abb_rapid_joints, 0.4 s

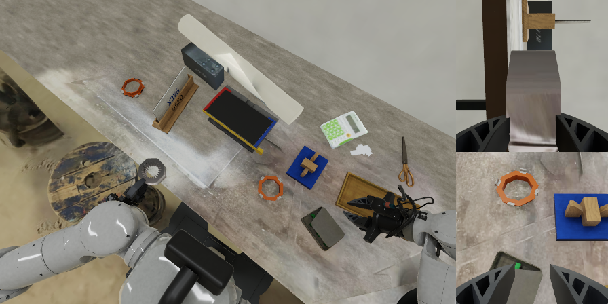R joints 21 -16 -12 -89 39 18 88, 401 -272 206, 1 58 -82, 100 -2 0, 29. L joints -2 57 82 -109 -126 -4 -69, 120 359 19, 100 3 0, 0 1 100, 37. Camera 119 -26 954, 28 20 -94, 57 -82 0
T_ROB_R: MoveAbsJ [21.1,-16.0,-12.1,-88.7,39.5,17.8,88.0], vmax, fine, tool0;
T_ROB_R: g_MoveTo 29.2;
T_ROB_L: MoveAbsJ [-1.6,56.5,82.2,-109.3,-125.5,-4.3,-69.0], vmax, fine, tool0;
T_ROB_L: g_MoveTo 37.4;

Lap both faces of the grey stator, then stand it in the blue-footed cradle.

T_ROB_R: g_MoveTo 29.8;
T_ROB_L: MoveAbsJ [1.0,56.6,80.6,-111.7,-125.8,-4.5,-68.7], vmax, fine, tool0;
T_ROB_L: g_MoveTo 0.0;
